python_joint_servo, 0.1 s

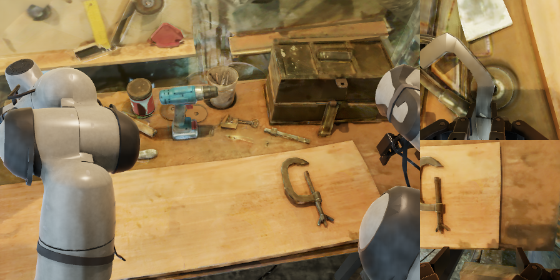R joints -48 8 30 -114 -5 120 -36, 543 -398 245, 0 0 -100, 33 -94 0, 88. L joints 0 42 35 -103 -33 135 141, 554 558 44, 0 1 -100, -100 0 0, 23. Camera -77 -32 1058, 59 10 -80, 18 -98 0
right.servo_j([-0.834, 0.143, 0.526, -1.994, -0.081, 2.099, -0.626])
right.gripper.move(0.088)
left.servo_j([-0.003, 0.739, 0.618, -1.795, -0.577, 2.359, 2.462])
left.gripper.move(0.023)

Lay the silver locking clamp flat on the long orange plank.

left.gripper.move(0.000)
